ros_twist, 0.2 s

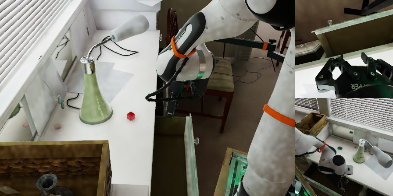R 352 -263 68, 10 6 -99, -8 100 5, 64. Camera 117 539 785, 31 -72 -62, -92 -39 0

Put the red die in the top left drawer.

twist: {linear: {x: 0.129, y: 0.046, z: 0.037}, angular: {x: -0.06, y: 0.04, z: -0.36}}
gripper: {position: 0.064}
